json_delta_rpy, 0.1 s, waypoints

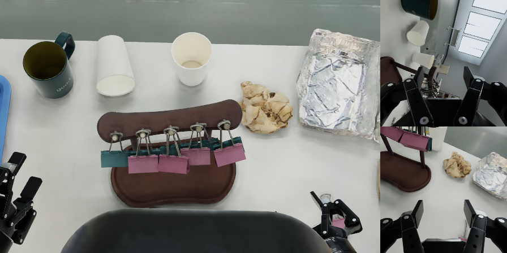R 290 -185 123, 77 31 -56, 47 -87 15, 67. L 320 249 213, 92 -31 -22, 28 16 95, 67. Camera 48 -13 1149, 35 1 -94, 2 -100 0

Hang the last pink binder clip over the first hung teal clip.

{"right": {"position": {"x": -7.2, "y": -27.5, "z": -24.3}, "rotation": {"roll": -0.2, "pitch": 0.5, "yaw": -0.4}, "grip": 0.77}, "left": {"position": {"x": -0.1, "y": -0.2, "z": 0.0}, "rotation": {"roll": 0.3, "pitch": 0.0, "yaw": -0.2}, "grip": 0.77}}
